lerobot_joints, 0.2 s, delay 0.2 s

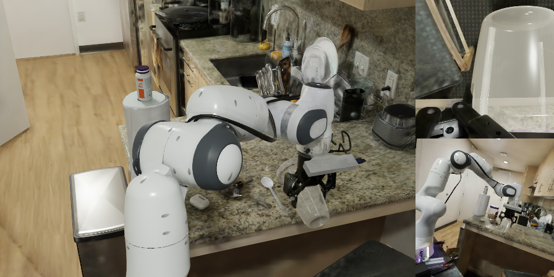R joints 19 14 -47 -107 7 112 -59, 525 -254 106, -10 -3 -99, -46 89 2, 81. Camera -545 -202 912, 85 19 -50, 21 -98 0
{"j1.pos": 18.7, "j2.pos": 14.1, "j3.pos": -46.6, "j4.pos": -106.6, "j5.pos": 6.8, "j6.pos": 112.4, "j7.pos": -59.1, "grip.pos": 91}

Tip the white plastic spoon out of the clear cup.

{"j1.pos": 12.6, "j2.pos": 14.3, "j3.pos": -42.1, "j4.pos": -107.3, "j5.pos": 24.1, "j6.pos": 121.3, "j7.pos": -70.6, "grip.pos": 46}
